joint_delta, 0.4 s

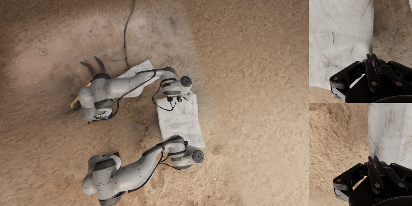R joints 10 13 -9 -103 2 115 9, 619 -232 281, -1 -1 -100, 12 99 -1, 9. L joints -8 22 2 -90 -1 111 2, 667 177 286, 0 0 -100, 11 99 0, 9. Camera 431 -49 1406, 4 18 -98, 98 -22 0

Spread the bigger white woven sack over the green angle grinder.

R515549515523509526521491 L524531508500495531533491
